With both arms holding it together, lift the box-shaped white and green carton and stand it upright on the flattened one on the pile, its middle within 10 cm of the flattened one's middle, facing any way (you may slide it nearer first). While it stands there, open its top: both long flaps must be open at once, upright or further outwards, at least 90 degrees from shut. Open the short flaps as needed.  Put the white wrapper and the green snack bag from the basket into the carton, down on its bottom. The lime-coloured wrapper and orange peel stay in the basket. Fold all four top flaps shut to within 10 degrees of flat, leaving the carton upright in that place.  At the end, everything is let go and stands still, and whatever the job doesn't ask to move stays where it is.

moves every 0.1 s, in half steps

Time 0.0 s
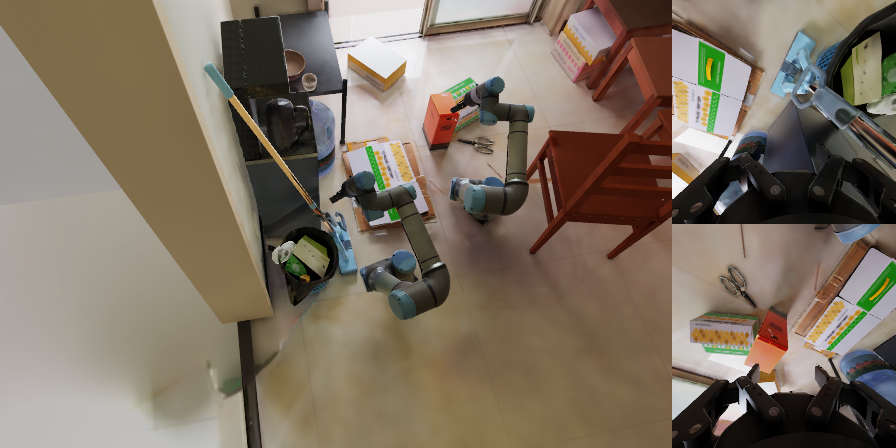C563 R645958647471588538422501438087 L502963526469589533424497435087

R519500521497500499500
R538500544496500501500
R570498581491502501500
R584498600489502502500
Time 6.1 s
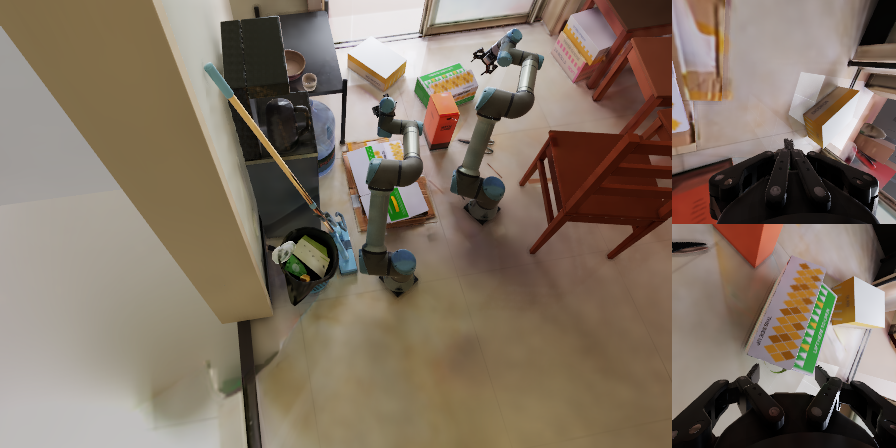C563 R699999767462590520437459566087 L574999702516574565464443574000

R553504585481558515500 L536546589499506503500
R540504565483552514500 L526536566
R519502528491528508500 L514520532
R509502513495514503500 L506510513
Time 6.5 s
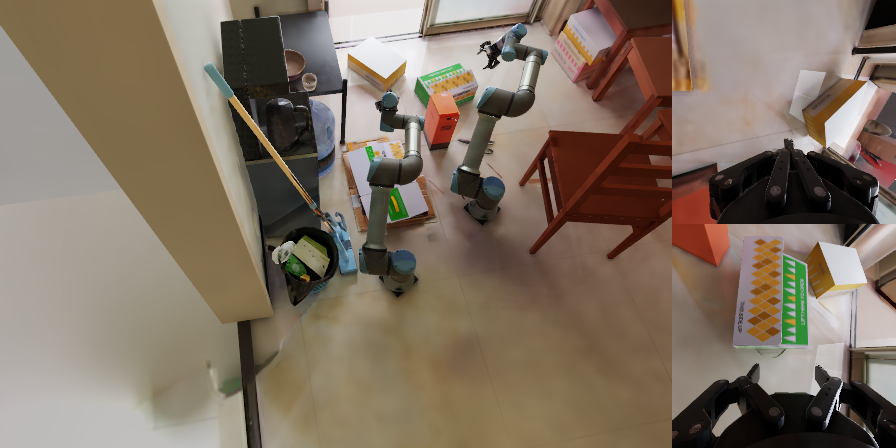C563 R706999777461589522461462584087 L578999713516574565466442574000

hold
hold
hold
hold
R494528502497500499500
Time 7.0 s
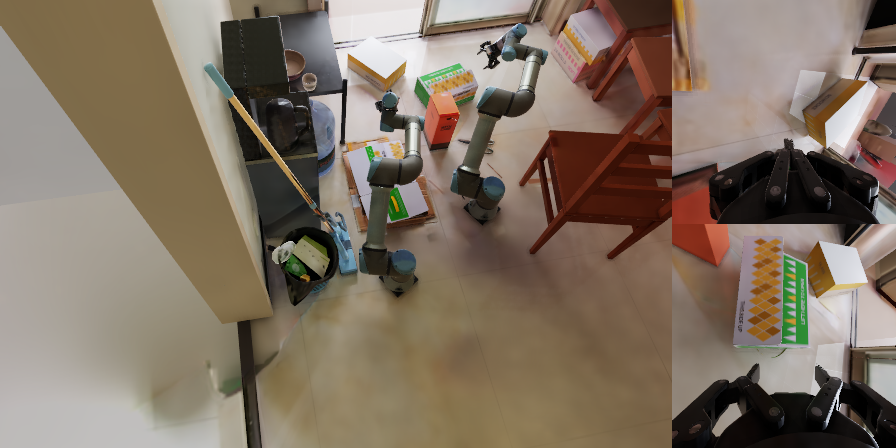C563 R706999777461590522461462584087 L578999713516574565466443574000

R491556504493500497500
R483602506488500496500
R479626509487500494500
R478620507487500494500
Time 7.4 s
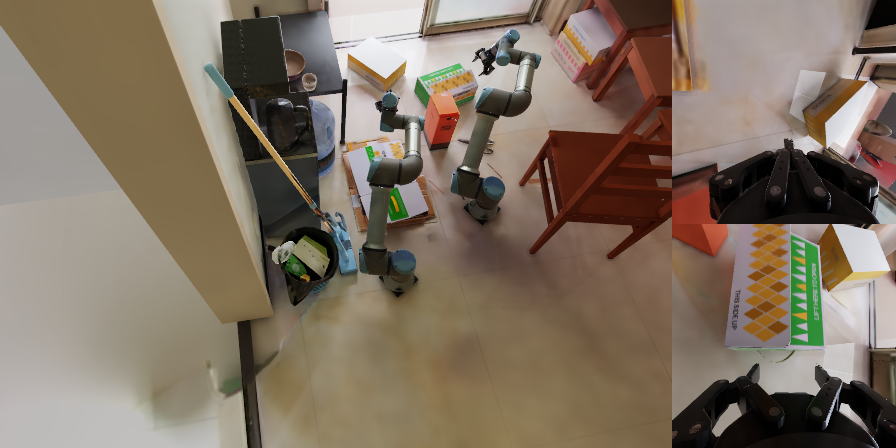C563 R703999778464592516460469586087 L578999713516574565466443574000

R479598504490500495500
R477566498493500497500
R475546495496500498500
R469524485
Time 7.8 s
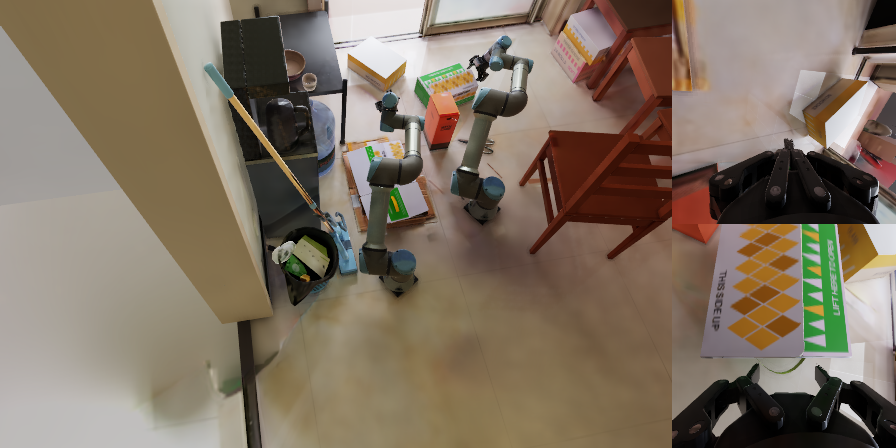C563 R699999778465593512460474588087 L578999713516574565466443574000

R464510481
R450502468
R441496460
R431496452
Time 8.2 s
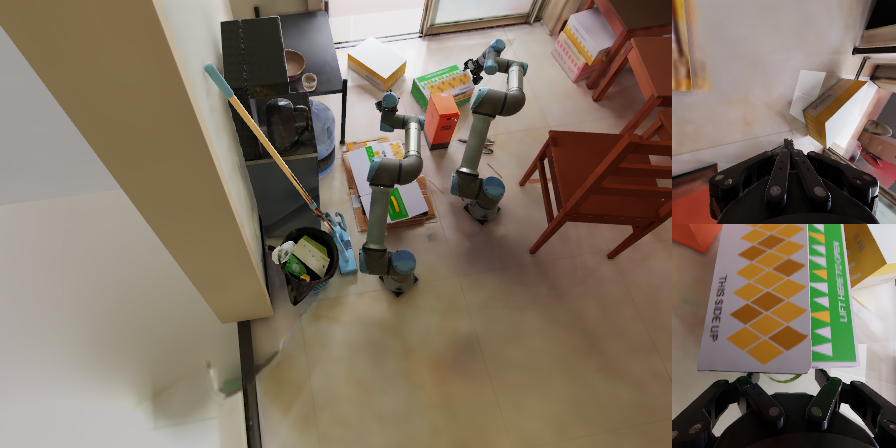C563 R689999772466593511460474588087 L578999713516574565466443574000

R431494452
R430494450
R431494449
R431496449
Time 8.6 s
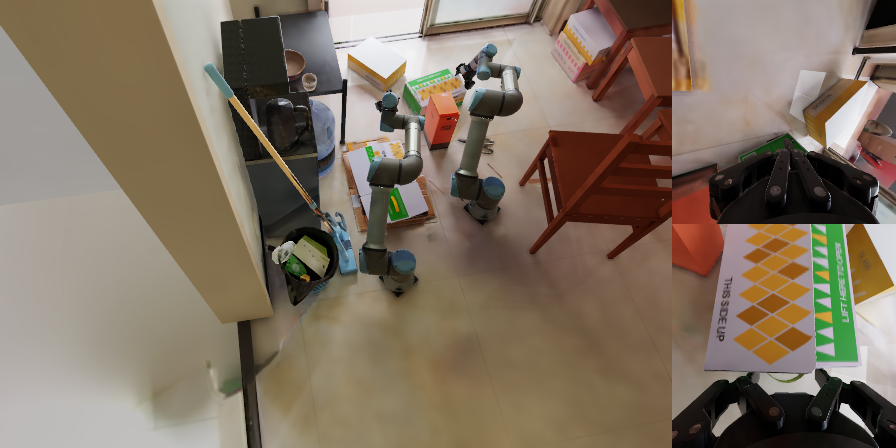C563 R677999763466593511460474588087 L578999713516574565466443574000

R431496449
R430496450
R430496450
R438496457
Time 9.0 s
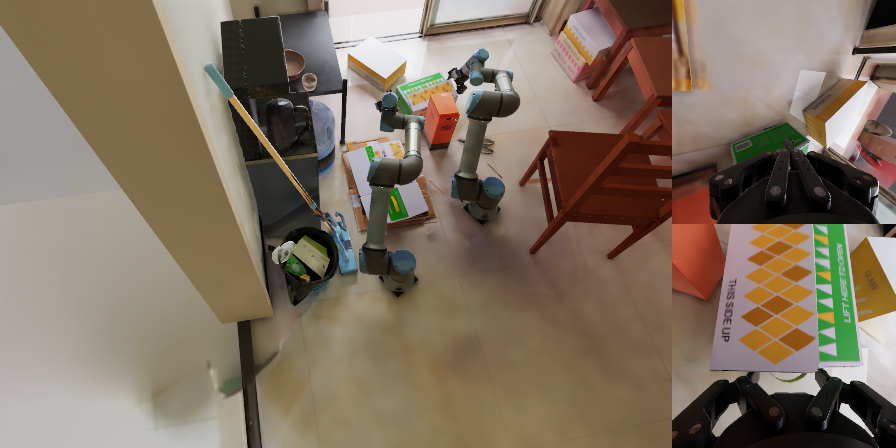C563 R665999754466593511460474588087 L578999713516574565466443574000

R446496461
R471496478
R487496492
hold
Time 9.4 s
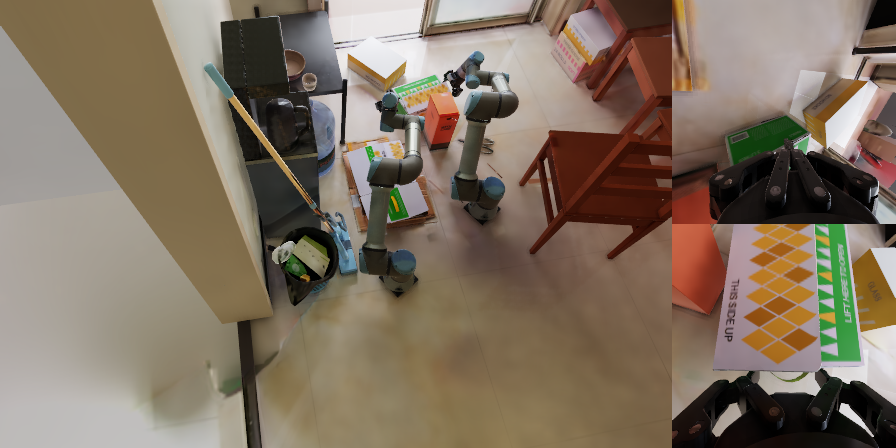C563 R659999750466593511459474588087 L578999713516574565466443574000

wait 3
R507498503 L489504517513500506500
R514498507 L479508530529502512500
R513498513 L486530533529502512500
R507500515 L499548524517502508500
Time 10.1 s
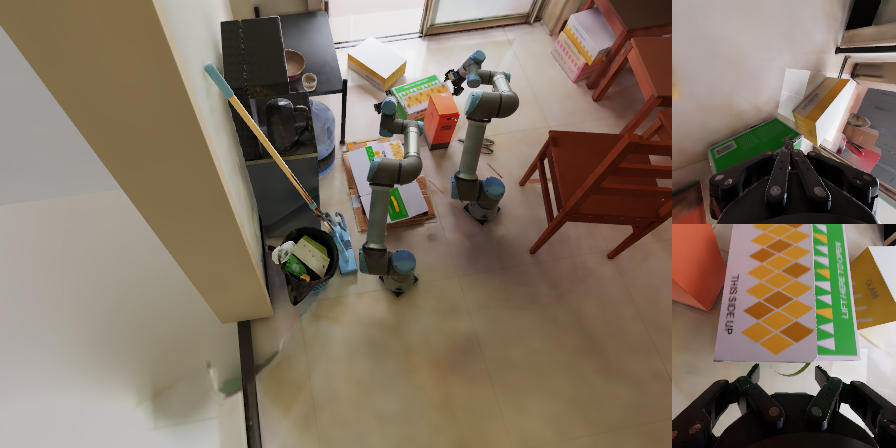C563 R661999752466593512460474588087 L576999717513566574470431566000

R498502516 L519580519
R494502516 L528596518
R490502514 L531582515
R488502508 L525556512
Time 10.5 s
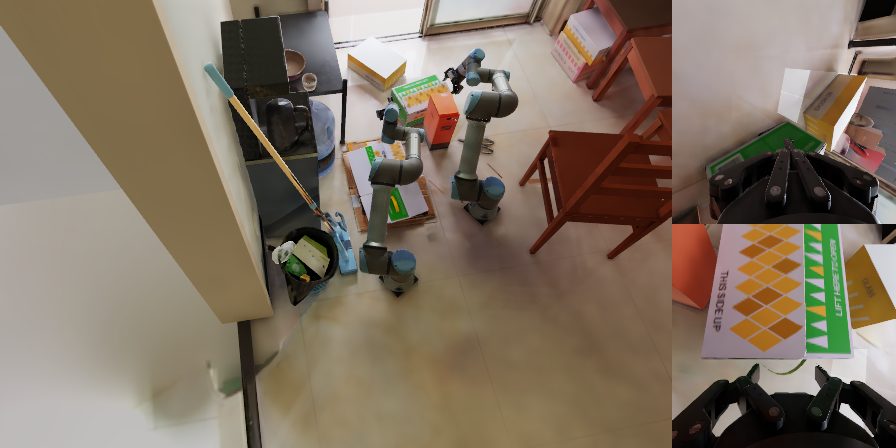C563 R660999754466593512460474588087 L580999720513565575471430565000

R488504500 L525528512
R489504498 L528522513
R490504495 L530510514
R490504495 L528506513
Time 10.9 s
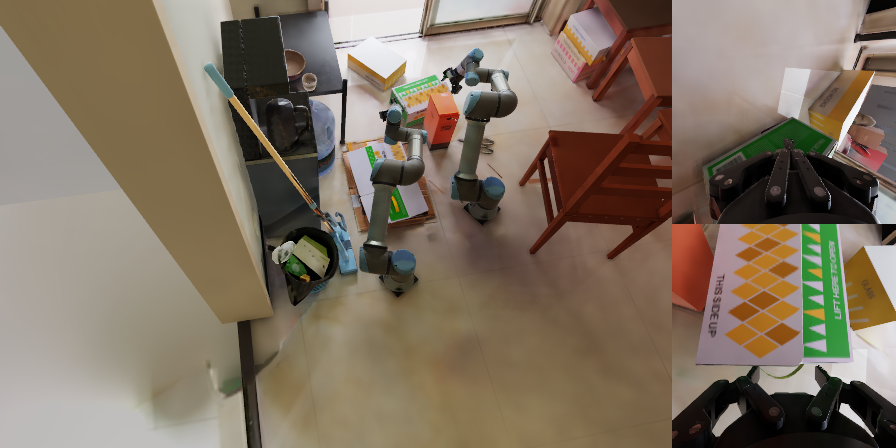C563 R658999754466593512460474588087 L585999722513565575471430565000

R492502495 L518500510
R496498498 L508500505
hold
hold
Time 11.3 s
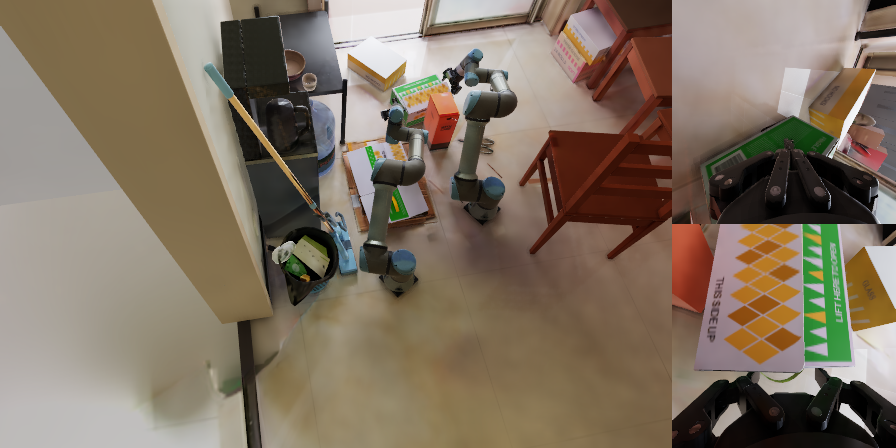C563 R658999754466593512460474588087 L587999723512565575471430565000

R496502498 L504498502
R493502497 L507498503
R493500497 L507498503
R492500495 L508498502
R492500495 L508498502
R492502495 L508498502
R492502495 L510498501
R492502495 L510498501
R492502495 L510498501
R491502497 L510498501
R491502497 L510498501
R491502497 L510498501
R492502495 L510498501
R492502495 L510498501
R491502497 L510498501
R491502497 L510498501
R491502497 L510498501
R492502495 L510498501
R492502495 L510498501
R492502495 L510498501
R491502497 L510498501
R491502497 L510498501
R491502497 L510498501
R490472495 L512470500
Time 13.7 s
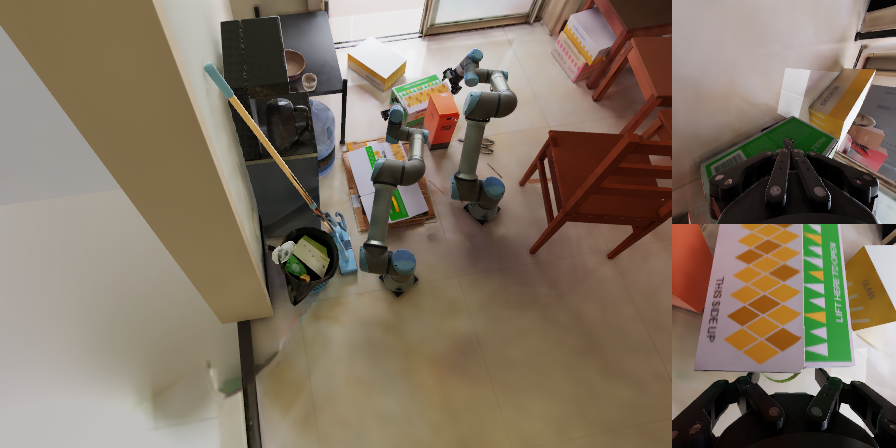C563 R658999754466593512460474588087 L587999723512565575471430565000

R488444496 L512440500
R472412494498496501500 L500406488502498499500
R458402494500494500500 L489388479503494498500
R426402489498486501500 L466388458503488498500
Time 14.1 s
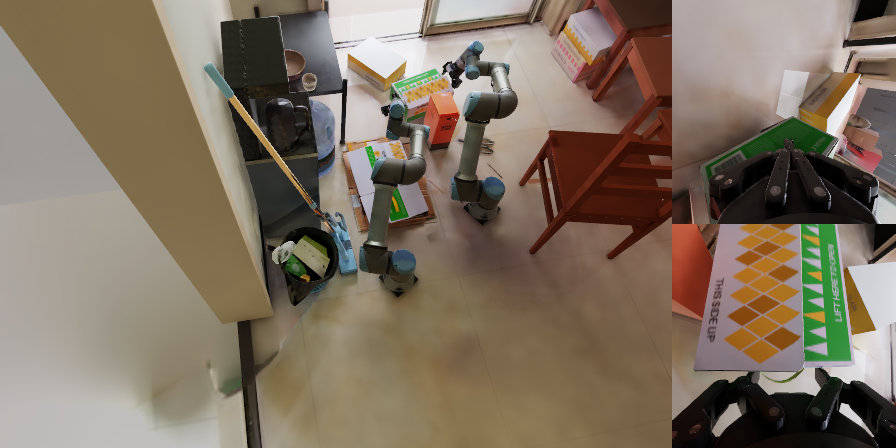C563 R655999753466594511458475587087 L584999721509565575468430564000

R406408485501480502500 L451396446502484499500
R386414483499476503500 L438400433502480499500
R383414481499476503500 L436400432502478499500
R380412480498476501500 L435400430502478499500
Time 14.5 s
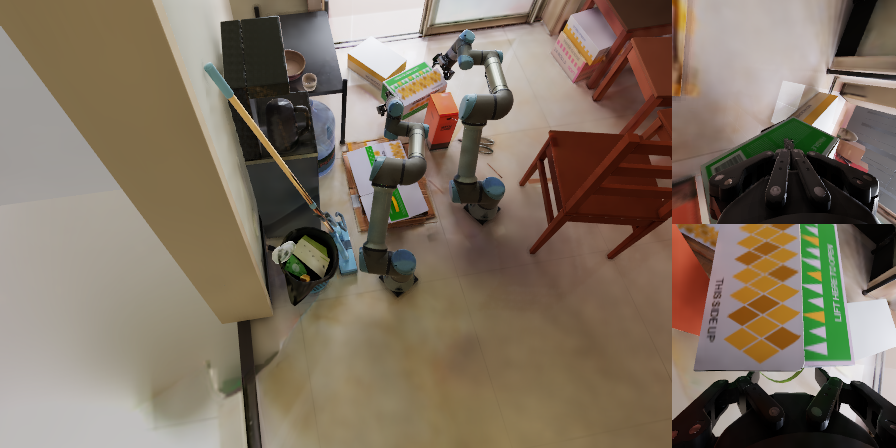C563 R637999751465593507447474581087 L571999709499565576460430559000

R379418479498474501500 L435402430502478499500
R378418477498474501500 L435404430502478499500
R378420474499476503500 L438406431502478499500
R381424463499476503500 L439410425502478499500
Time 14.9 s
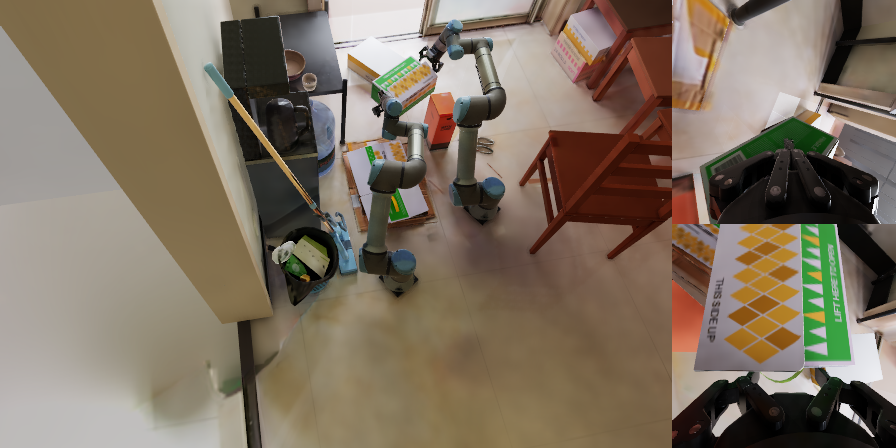C563 R617998748464593501435474572087 L559999696488565575452430553000

R381428456499476503500 L439416418502480499500
R388444434498478501500 L446432402502482499500
R397458419498482501500 L451444389502484499500
R423484397498486501500 L465472380502488499500
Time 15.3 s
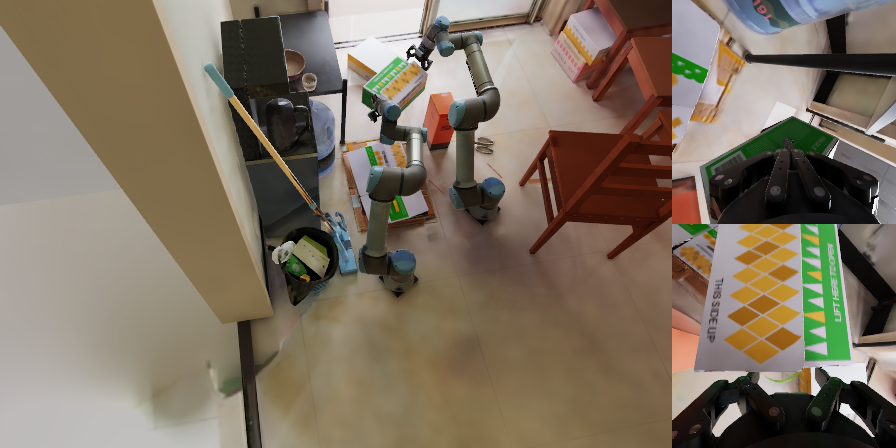C563 R601989739464593497428474564087 L549991681480565573446430547000

R440494389498490501500 L475486380502492499500
R464508404498494501500 L487502406
R473508425 L494500428
R485506459 L503498467
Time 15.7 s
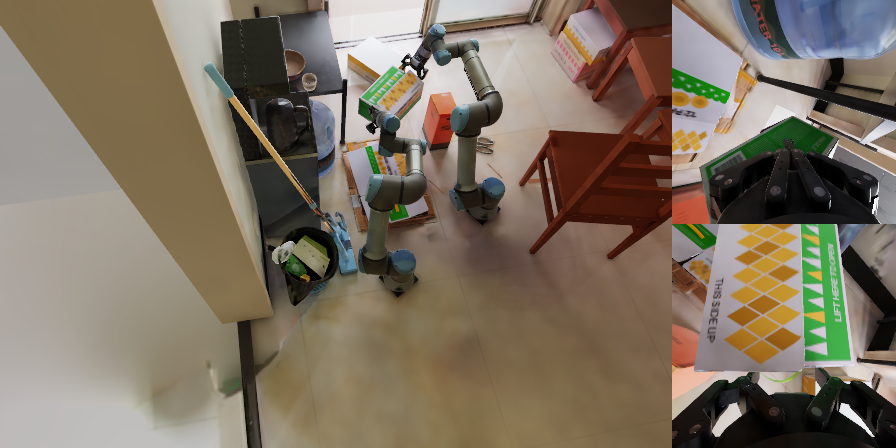C563 R594990722464593495425474561087 L544991662477565572445430545000

R489502479 L505494485
R491500494 L507492503
R491500494 L507492503
R491502494 L507492503
R491502494 L507492503
R491502494 L507492503
R491502494 L507492503
R492510465 L504502473
